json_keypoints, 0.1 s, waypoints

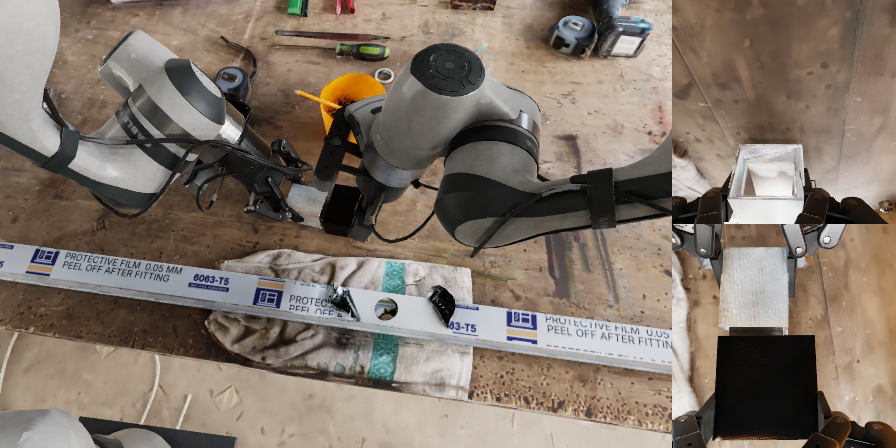R 434 39 26, 4 25 -97, 99 -17 0, 77. L 440 140 26, -9 -56 -82, 99 -17 0, 52. Camera 77 7 698, 44 9 -89, 12 -99 -5
{"right": {"points": [428.6, 9.0, 142.2, 385.8, 47.4, 26.2, 481.5, 31.1, 26.2]}, "left": {"points": [451.5, 206.7, 125.0, 476.1, 133.5, 26.3, 404.8, 145.5, 26.0]}}

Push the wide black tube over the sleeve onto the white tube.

{"right": {"points": [424.8, 7.2, 138.3, 400.6, 41.5, 22.3, 457.3, 32.4, 22.0]}, "left": {"points": [451.7, 198.8, 123.2, 458.2, 128.5, 24.9, 426.6, 132.9, 24.8]}}
